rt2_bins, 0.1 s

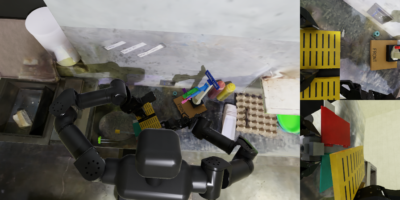R 229 -10 148, -34 84 -42, 94 34 -7, 48. L 347 79 225, 12 -32 -94, -87 -48 5, 81. Camera 37 29 1284, 34 2 -94, 8 -100 1

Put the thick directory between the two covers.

0 128 128 128 128 128 128 247 113 129 131 132 130 123 94
